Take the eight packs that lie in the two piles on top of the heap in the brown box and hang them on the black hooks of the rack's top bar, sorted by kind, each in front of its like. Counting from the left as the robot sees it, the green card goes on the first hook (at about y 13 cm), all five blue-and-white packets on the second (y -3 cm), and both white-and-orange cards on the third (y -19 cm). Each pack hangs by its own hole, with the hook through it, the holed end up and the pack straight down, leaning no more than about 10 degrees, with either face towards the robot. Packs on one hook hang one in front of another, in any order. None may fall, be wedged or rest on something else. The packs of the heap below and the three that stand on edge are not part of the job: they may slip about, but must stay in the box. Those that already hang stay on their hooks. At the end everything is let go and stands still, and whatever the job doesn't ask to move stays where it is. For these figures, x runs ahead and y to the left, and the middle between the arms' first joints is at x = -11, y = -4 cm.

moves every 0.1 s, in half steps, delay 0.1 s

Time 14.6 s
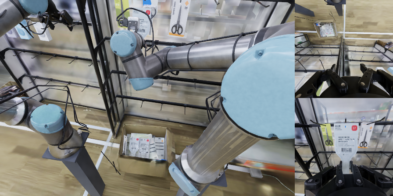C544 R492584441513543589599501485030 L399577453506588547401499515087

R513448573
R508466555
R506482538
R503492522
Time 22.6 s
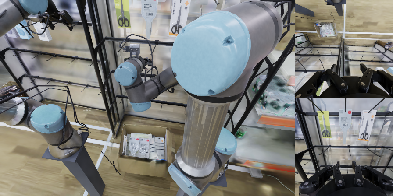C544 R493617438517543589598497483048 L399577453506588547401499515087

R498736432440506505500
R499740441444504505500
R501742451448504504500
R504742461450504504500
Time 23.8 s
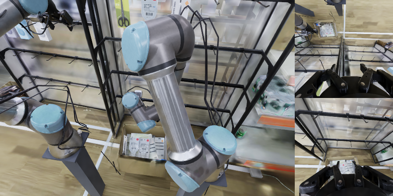C544 R493703426517586548598492481048 L399577453506588547401499515087

R508742489462502504500
R508742487462502504500
R506742487464504503500
R506742487466504503500
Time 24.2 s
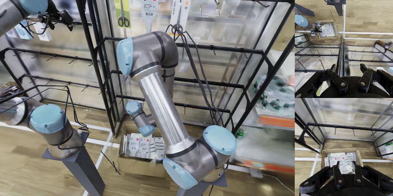C544 R494732425516593534598490482048 L399577453506588547401499515087

R504742485470502503500
R502742486472502502500
R498742484478502501500
R493742483482502501500
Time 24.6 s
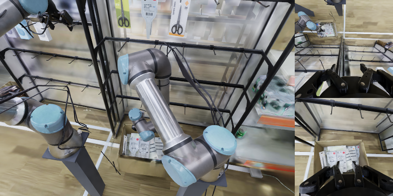C544 R494761424515596522598489482048 L399577453506588547401499515087

R491730483488502500500
R489718483492500501500
R490678485
R492642487
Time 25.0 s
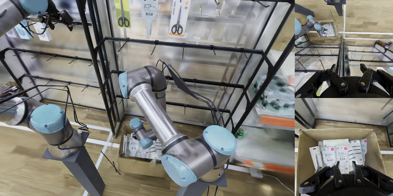C544 R493789423515597517598488482048 L399577453506588547401499515087

R495594491
R497556492
R497530496
R497514496
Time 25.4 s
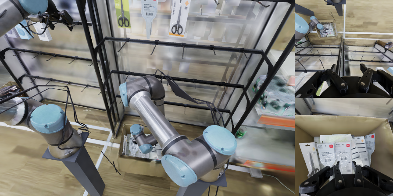C544 R492799422514598517598489483048 L399577453506588547401499515087

R498508498
R498504498
hold
hold
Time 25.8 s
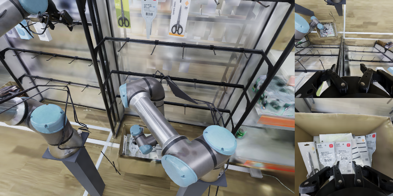C544 R492800422514598517598489483048 L399577453506588547401499515087

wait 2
R500516490
R499534480
R497560466500496500500
R495582454
R494594448500494500500
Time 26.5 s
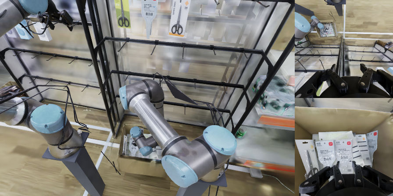C544 R492805419514598517598489484048 L399577453506588547401499515087

R494600446500492500500
R498590460500494500500
R500580474
R504562487
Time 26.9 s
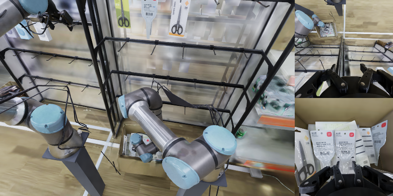C544 R491817413514598517598488486048 L399577453506588547401499515087

R503548495
R504532499
R502518502
R502510502500500500472
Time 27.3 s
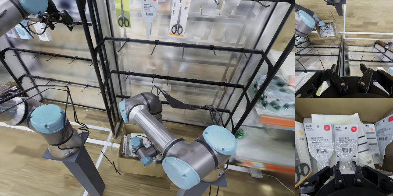C544 R491822412514598517598489487048 L399577453506588547401499515087

R502504502500500500472
R502502502500500500472
hold
R500500502500500500486
